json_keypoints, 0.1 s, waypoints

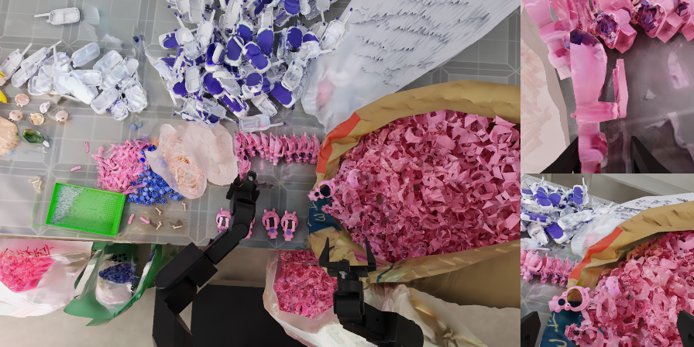R 429 -228 339, 96 -1 -28, 8 -96 28, 99. L 625 79 18, 73 6 -69, -17 -95 -26, 34. Camera 449 9 1509, 13 1 -99, 5 -100 0
{"right": {"points": [313.9, -226.9, 373.3, 424.5, -170.6, 322.7, 433.6, -284.5, 355.8]}, "left": {"points": [538.1, 72.0, 99.9, 620.7, 53.7, 10.5, 629.6, 105.3, 24.7]}}

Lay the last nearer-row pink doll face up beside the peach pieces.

{"right": {"points": [313.9, -226.9, 373.3, 424.5, -170.7, 322.8, 433.6, -284.5, 355.8]}, "left": {"points": [540.3, 73.3, 102.3, 623.2, 55.8, 13.1, 631.5, 107.1, 27.0]}}
